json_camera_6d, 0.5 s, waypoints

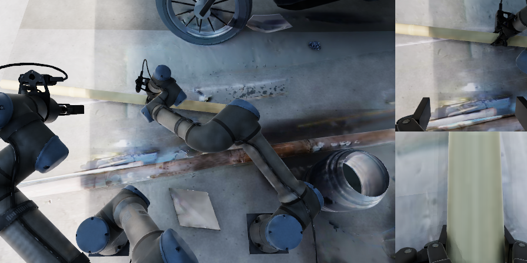R -278 -170 1391, -40 32 86, 11 -92 39, 52. L -419 -72 800, -2 -11 99, 100 0 2, 88. Camera 1254, 3 -39 -92
{"right": {"position": [-0.278, -0.170, 1.391], "rotation": [-0.911, -0.246, -0.330, 0.106, -0.915, 0.389], "gripper": 0.052}, "left": {"position": [-0.419, -0.072, 0.800], "rotation": [0.002, -0.994, -0.106, 1.000, -0.001, 0.023], "gripper": 0.088}}

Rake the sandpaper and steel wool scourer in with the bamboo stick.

{"right": {"position": [-0.276, -0.136, 1.378], "rotation": [-0.917, -0.109, -0.384, -0.052, -0.921, 0.387], "gripper": 0.013}, "left": {"position": [-0.419, -0.072, 0.800], "rotation": [0.002, -0.994, -0.106, 1.000, -0.001, 0.023], "gripper": 0.088}}
